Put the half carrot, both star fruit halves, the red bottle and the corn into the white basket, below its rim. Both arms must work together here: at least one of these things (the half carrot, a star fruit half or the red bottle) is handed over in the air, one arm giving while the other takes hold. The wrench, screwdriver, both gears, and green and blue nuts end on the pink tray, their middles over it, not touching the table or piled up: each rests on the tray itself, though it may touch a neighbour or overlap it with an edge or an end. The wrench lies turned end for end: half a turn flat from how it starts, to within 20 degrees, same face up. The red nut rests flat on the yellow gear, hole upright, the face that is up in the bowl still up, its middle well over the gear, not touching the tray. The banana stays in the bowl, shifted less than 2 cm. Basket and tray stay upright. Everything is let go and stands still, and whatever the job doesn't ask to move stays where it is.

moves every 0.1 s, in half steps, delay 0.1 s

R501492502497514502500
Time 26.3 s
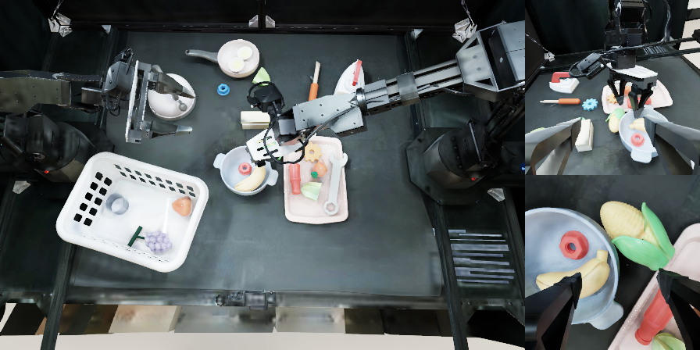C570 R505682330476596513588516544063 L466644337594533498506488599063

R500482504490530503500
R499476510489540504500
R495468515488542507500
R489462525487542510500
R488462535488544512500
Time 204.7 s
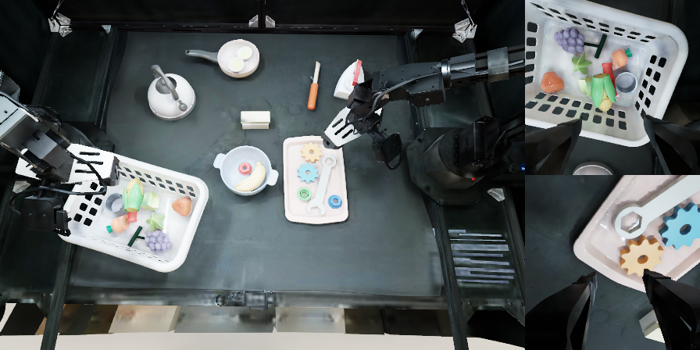C570 R542681341481598499423485438038 L422650303499600500600501496062

R479488568493544492500
R480488569493544492500
R479488570493544492500
R479486570494544494500
R480486572497544495500
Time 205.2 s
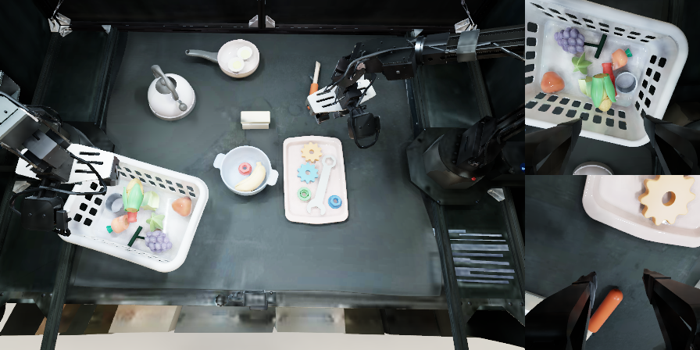C570 R539681355490599499405490469038 L422650303499600500600501496062

R480486572499544494500
R480484572499544494500
R480484569499540494500
R483484550501528497500
R483488542501524497500
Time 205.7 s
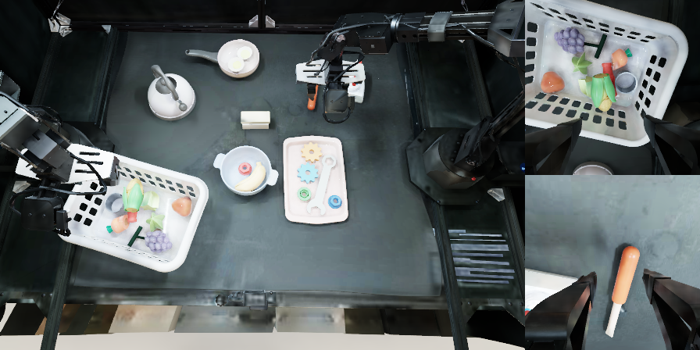C570 R537681370497600499400497501038 L422650303499600500600501496062

R483492538501524497500
R486492539502524499500
R486490531501518502500
R489494520501512502500
R489498516502506503500
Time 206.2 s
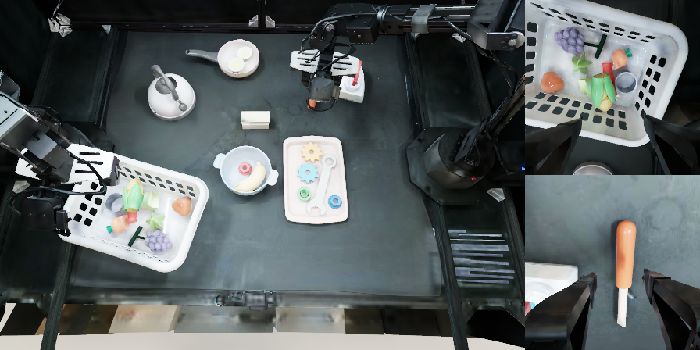C570 R536682377501600499402501517038 L422650303499600500600501496062

R487500513
R489500513502504503500
R489500513502504503500
R489500513502504503500
R487494510503502505500
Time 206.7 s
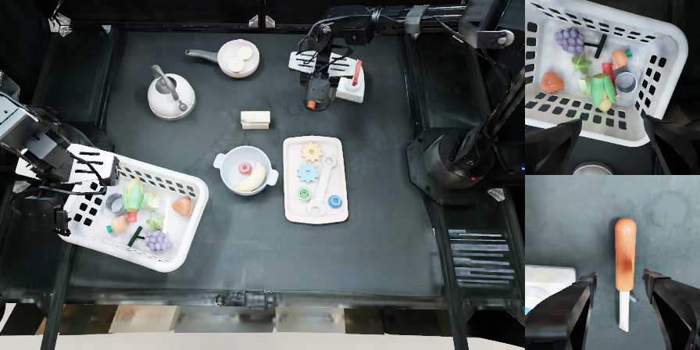C570 R536685378502600499402503520038 L422650303499600500600501496062

R488490507501502506500
R488484507501502506500
R490484506
R490486506
R490486506
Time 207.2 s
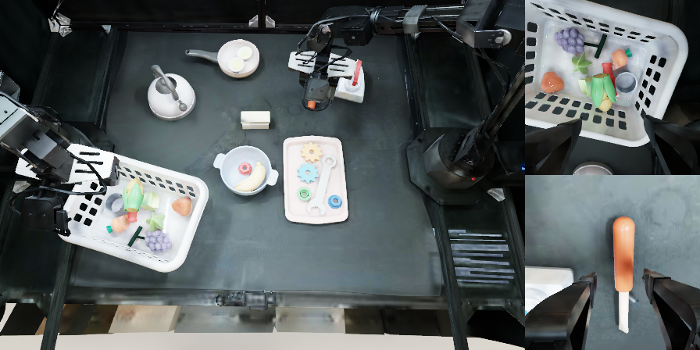C570 R536686379502600499402502521038 L422650303499600500600501496062

R490486506
R490486506
R489486504
R489486504
R489486504
R491488505
R495490503
R497492502
R498492501
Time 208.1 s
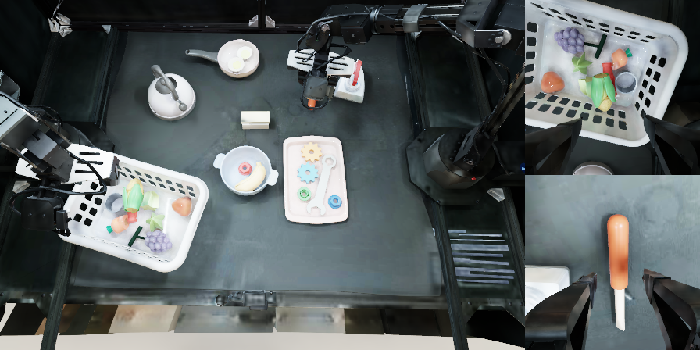C570 R535685379500600499402501521038 L422650303499600500600501496062

R498496501
hold
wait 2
R502514503502498499500
R502526508502496499500
R504532507
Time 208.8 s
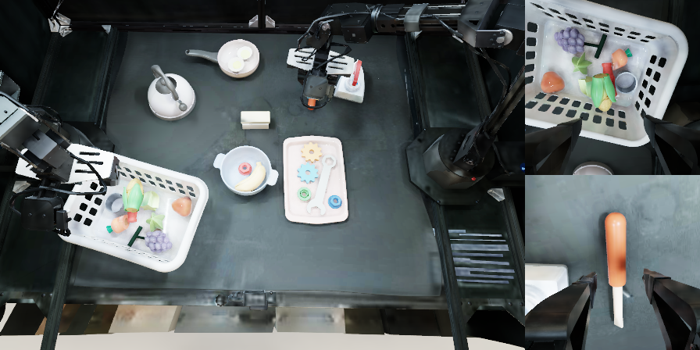C570 R534685380499600500402499521038 L422650303499600500600501496062

R506538503
R510538497
R511536496
R512532493
R512532493
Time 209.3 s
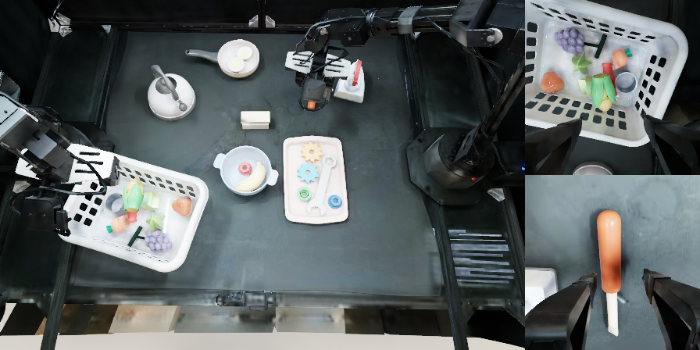C570 R533689381498600501402498520038 L422650303499600500600501496062

R512532493
R512532493
R512526493
R512520493
R512516493
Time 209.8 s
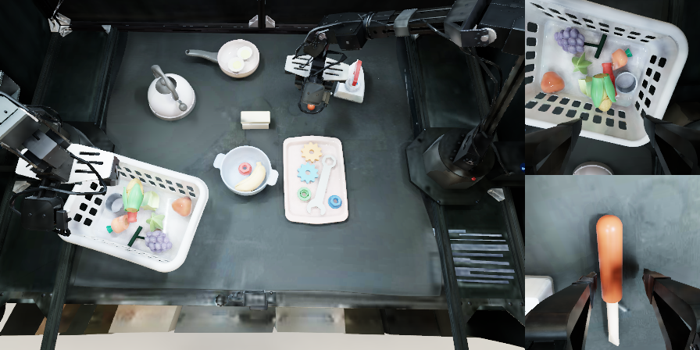C570 R533692381498600501402498520038 L422650303499600500600501496062

R512516493
R509510495
R505506497
R505506497
R503504498
R503504498
R503504498
R503504498
R503504498
R503504498
R503504498
R503502498
hold
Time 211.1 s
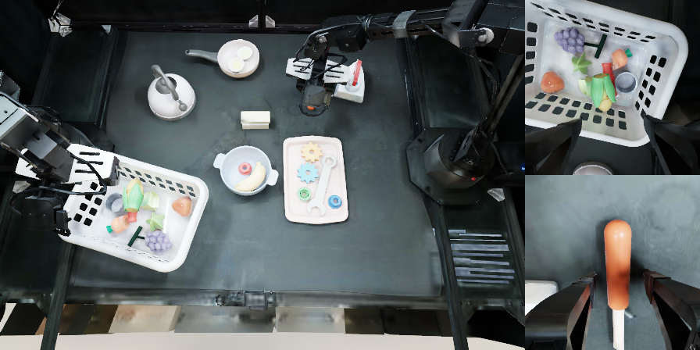C570 R535694381500600500402500520038 L422650303499600500600501496062

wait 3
R500500500500500500462
R500500500500500500462
R500500500500500500477
R500500500500500500482
R500500500500500500482
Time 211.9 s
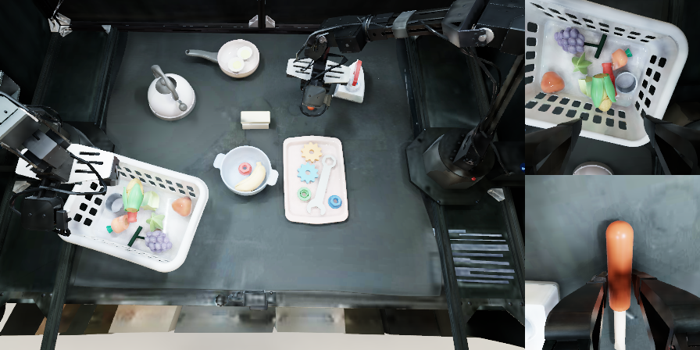C570 R535694380500600500402500520018 L422650303499600500600501496062

R500500500500500500482
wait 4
R500466500
R500434500
R494412497500506504490
R485410495501512506490
R482434490502528508490
R481458488502540508490
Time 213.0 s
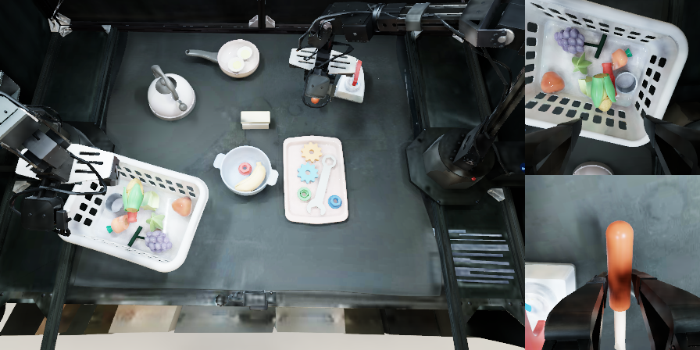C570 R536683379501600498403502525018 L422650303499600500600501496062

R479474484503544510490
R479480480502542511490
R479482475501542509490
R483486471500544507490
R484490468500544507490
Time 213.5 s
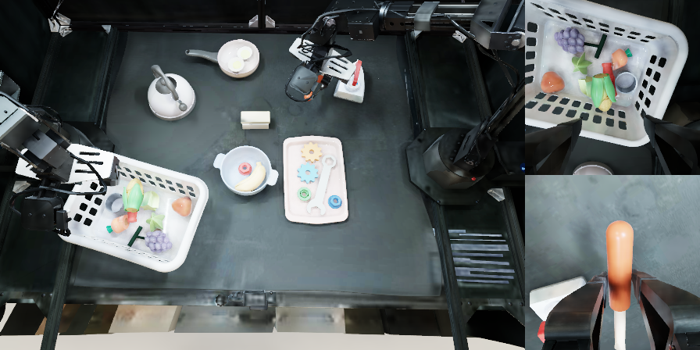C570 R534679376497600499418498557018 L422650303499600500600501496062

R482492466498544508490
R480492463498544508490
R479492461498544508490
R479492461498544508490
R480494463498542508490
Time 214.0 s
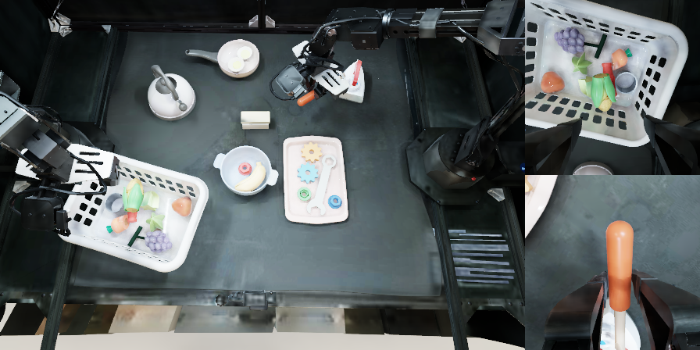C570 R532679369494600500444497583018 L422650303499600500600501496062

R481494464496544509490
R482496466496544509490
R482496466496544509490
R482496466496542509490
R482494466495544507490
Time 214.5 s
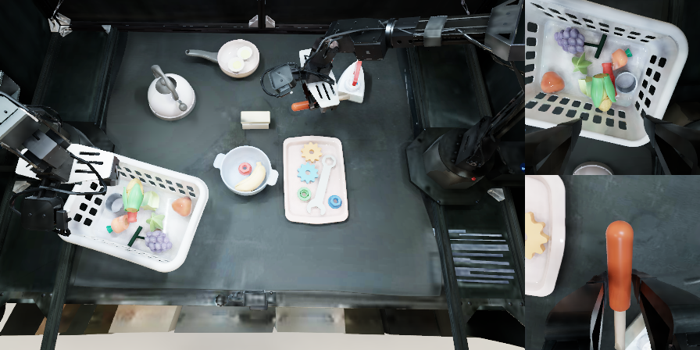C570 R530679363490600500477498597018 L422650303499600500600501496062

R484494468495544507490
R482494466495544507490
R482496466493542509490
R482494469494542510490
R482496469493544509490
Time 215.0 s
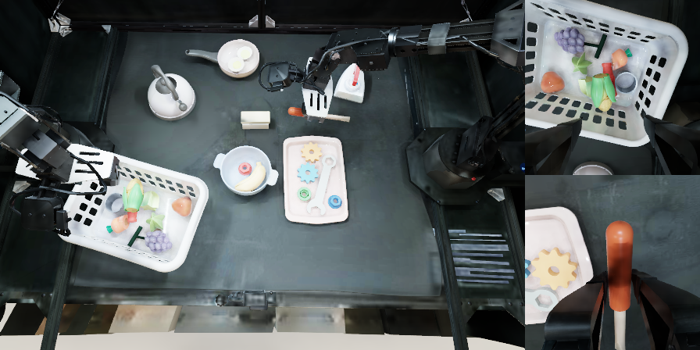C570 R528680356487599500513502599018 L422650303499600500600501496062

R482496469493544509490
R481494467493542509490
R484494468493542509490
R482494466493542509490
R482496466492542510490
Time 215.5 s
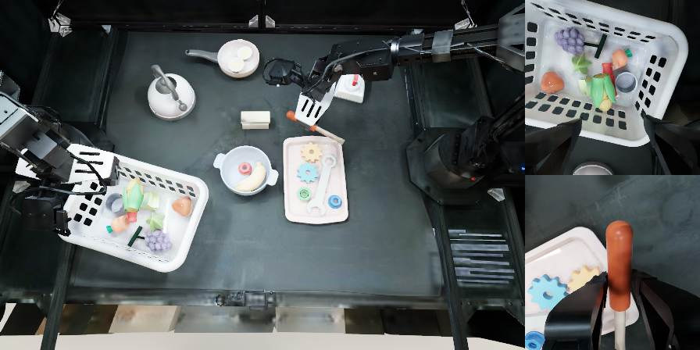C570 R526680350484599500548508588018 L422650303499600500600501496062

R482496466492542510490
R481496464492542510490
R478496459492542510490
R480498458491542508490
R480498458491542508490
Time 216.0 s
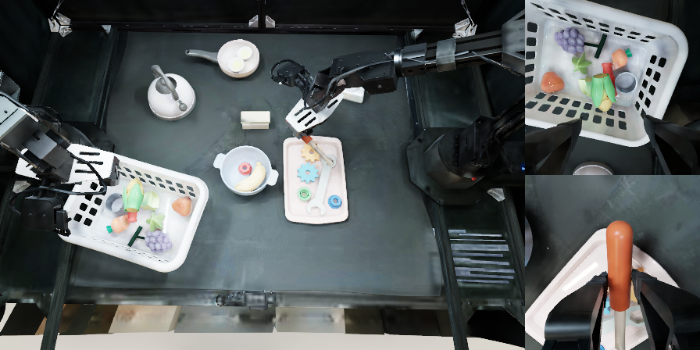C570 R524681343480598499575516564018 L422650303499600500600501496062

R480498463491542508490
R481498464492540510490
R484498468492540510490
R485500470489540509490
R485498474489540509490
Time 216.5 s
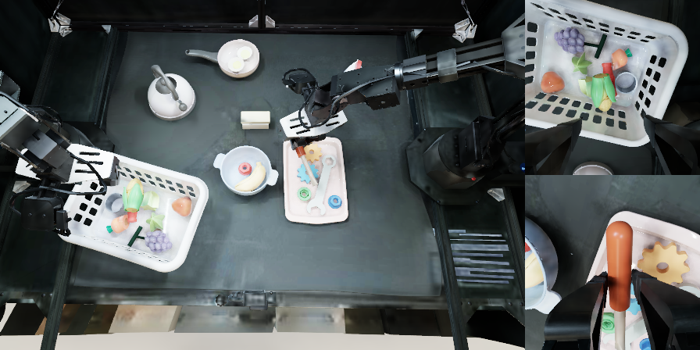C570 R521682336476597499592523533018 L422650303499600500600501496062

R487500478489540509490
R490502478489540509490
R489506481488540507490
R489516485492524507490
R492526491498508504490
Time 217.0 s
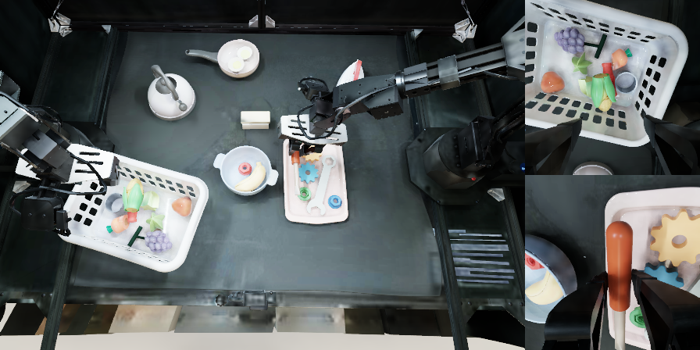C570 R520683332472596499596528499018 L422650303499600500600501496062

R496530493
R497528495
R497522495
R496518493
R496518493
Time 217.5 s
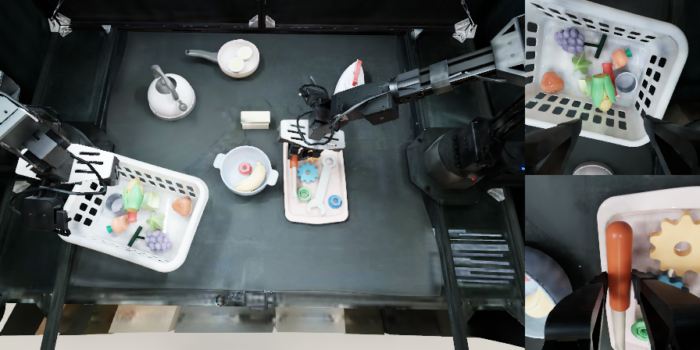C570 R520689332471596499596529496018 L422650303499600500600501496062

R496518493
R496518493
R497514495
R497508495
R497504495
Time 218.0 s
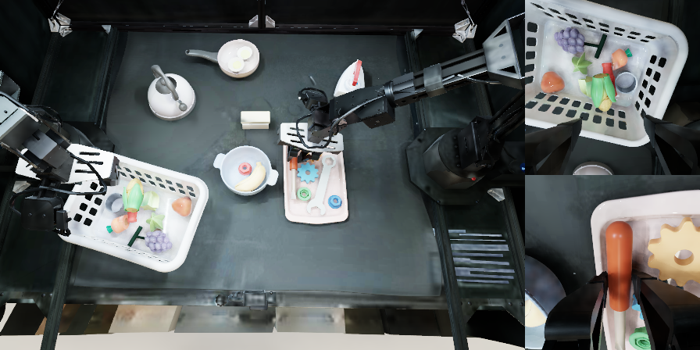C570 R520692332471596499596529496018 L422650303499600500600501496062

R497502495
R497500495
R497500495
R498502497
hold
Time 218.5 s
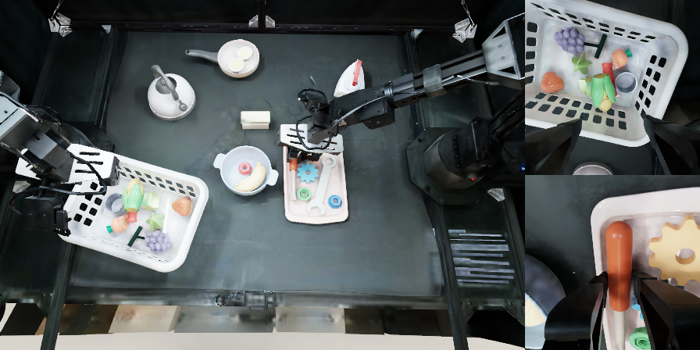C570 R519692331471596499596529496018 L422650303499600500600501496062

hold
hold
R499500498501500502514
R499500498500500500509
R499498498500500500507
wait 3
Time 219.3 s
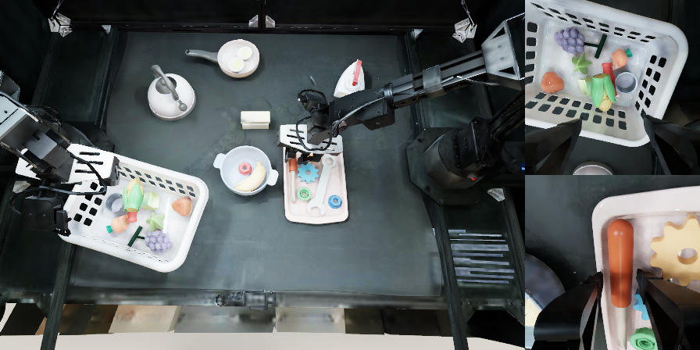C570 R519692331470595499595530496027 L422650303499600500600501496062

R507470500502498499500
R513440499503494498500
R504420500510482497500
R493416500514472496500
R466424494519464496511
R446430490520462495511
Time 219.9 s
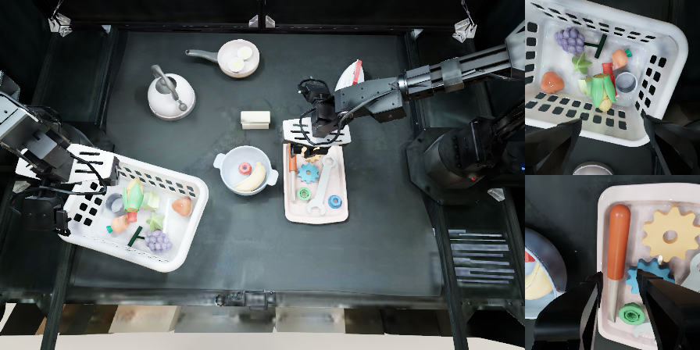C570 R522681330475597502597524509029 L422650303499600500600501496062

R427442487518464494507
R420454487515468494500
R423460487511474496500
R421466484511474496500
R415468482511472496500
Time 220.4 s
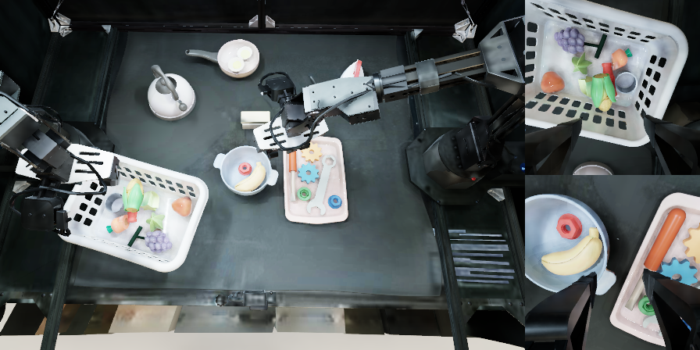C570 R508672327481598507592516536038 L422650303499600500600501496062

R423472483511476496500
R432484487513472495500
R438494490514466492500
R458516495514466492500
R474526499510472494500
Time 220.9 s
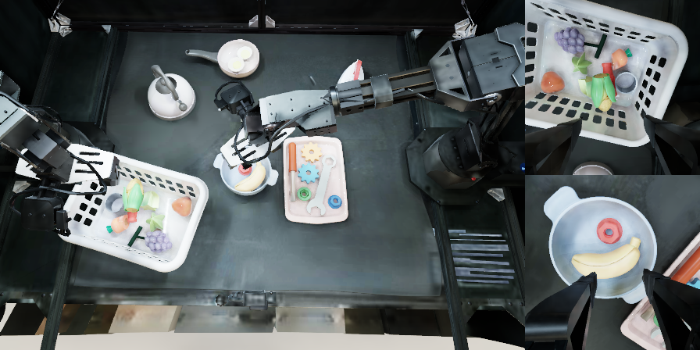C570 R495672324487598512582504557038 L422650303499600500600501496062

R484526500508478498500
R487514501504484500500
R486508504504492502500
R488508503
R489506504
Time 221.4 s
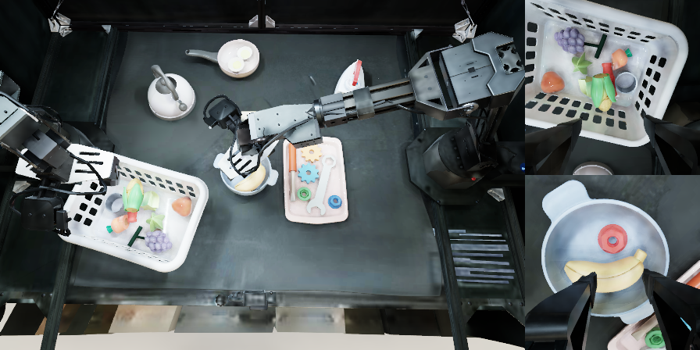C570 R494680324490598515574498568038 L422650303499600500600501496062

R490504503
R493508504
R494510506
R494510506
R495502507
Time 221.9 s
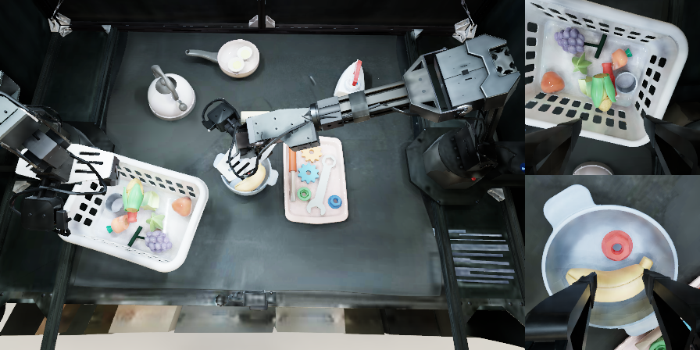C570 R492683324489598515573498568038 L422650303499600500600501496062

R496496505
R496492505
R496494505
R496494505
R496494505
R498494504
R498494504
R498494504
R498494504
R498494504
R498494504
R498494504
R498494504
R499494503
R499494503
R499494503
R499494503
R499494503
R499494503
R499494503
R499494503
R499494503
R499494503
R499494503
R497510506498500501495
R493520511498500501495
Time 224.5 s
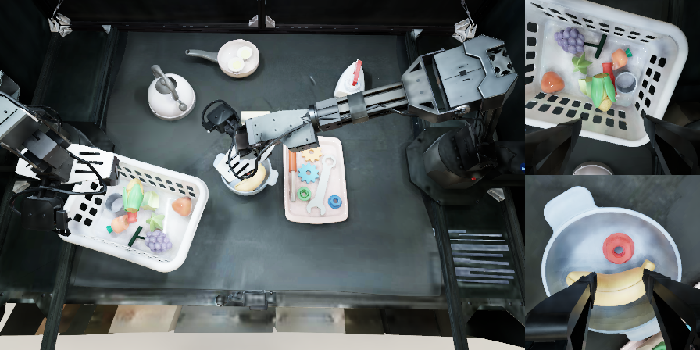C570 R492684324488598515573499569037 L422650303499600500600501496062

R494528513
R497532511
R500528507
R499526505
R500522504
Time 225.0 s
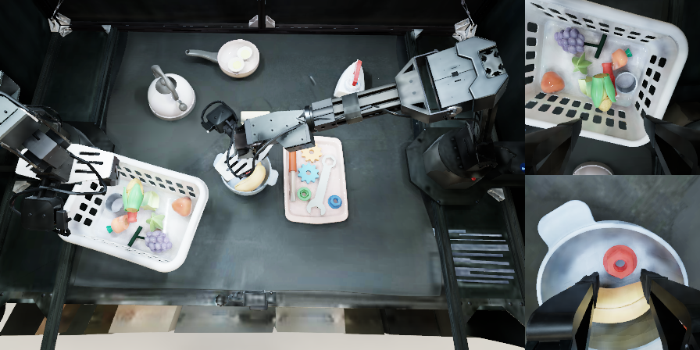C570 R490688326487598514573500568033 L422650303499600500600501496062

R501522506
R501522506
R500522507
R501518506
R500510504
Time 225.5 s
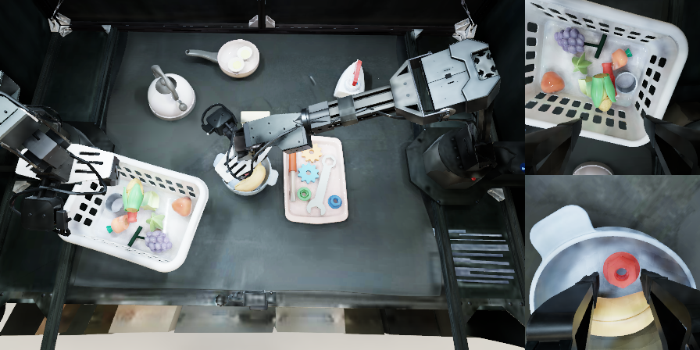C570 R490691326487598514573500568033 L422650303499600500600501496062

R502506503
R502506503
R502506503
R502506503
R502506503
R502504503
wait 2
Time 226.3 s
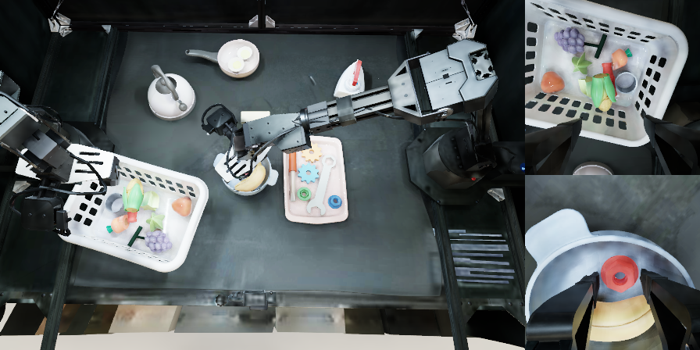C570 R490692327487598514573499568033 L422650303499600500600501496062

hold
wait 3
R500500500500500500466
R502502499500500500466
R500500500500500500474
R502500499500500500474
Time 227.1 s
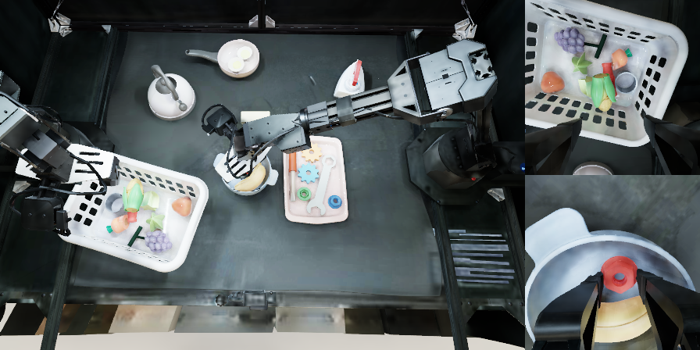C570 R490692327488598514573499568027 L422650303499600500600501496062

R500500500500500500474
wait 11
R504470495
R508442493
R508400493
R500368493
R522390501500500507490
R547428509500500507490
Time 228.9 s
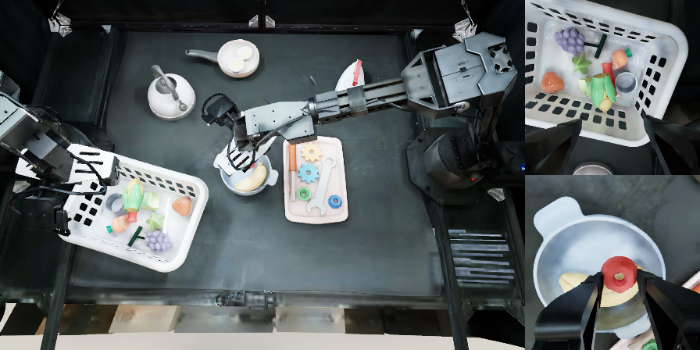C570 R493679327490598515573497568026 L422650303499600500600501496062

R562458515
R569484520
R574498524
R576508523
R576512523
